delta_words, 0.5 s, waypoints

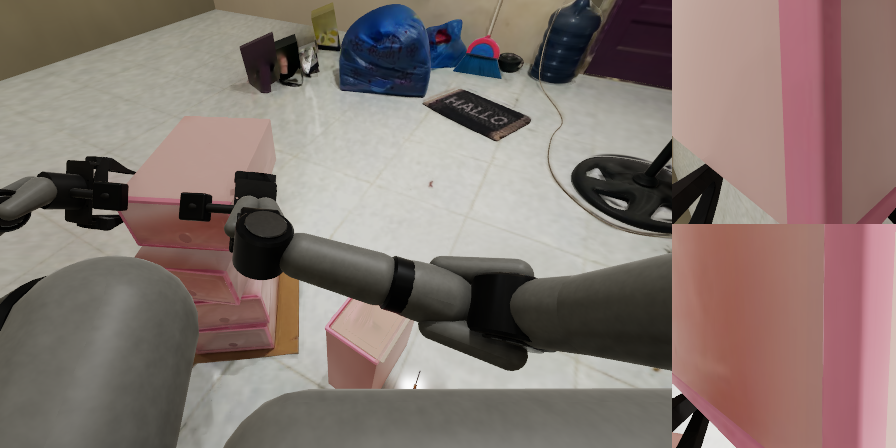R -162 430 441, -32 69 65, 7 -66 74, 89. L -387 407 471, 41 64 66, -9 74 -66, 76. Base. Camera 879, 0 72 69, 100 1 0

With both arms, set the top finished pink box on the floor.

R right 54 down 3 away 27 ccw 1 open 1 L right 54 down 2 away 24 ccw 1 open 1 B500500499
